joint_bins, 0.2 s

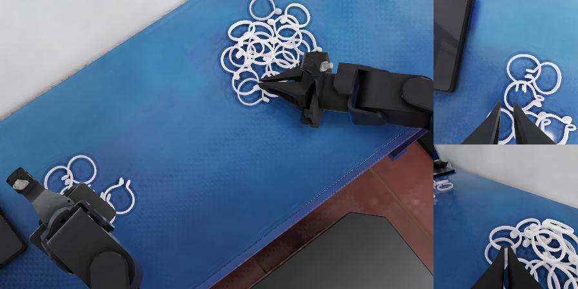R joints -7 26 34 -79 -23 13 0, 545 -115 36, 74 60 -30, 63 -78 -1, 3. L joints 16 -25 -35 90 32 43 -59, 560 246 37, 47 8 -88, 21 -98 2, 15. Torso joints 40. Base. Camera 328 143 885, 21 -15 -97, -59 -80 0

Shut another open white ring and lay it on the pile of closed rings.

128 128 128 130 128 128 127 0 129 128 128 126 129 128 128 37 128 128 128 128
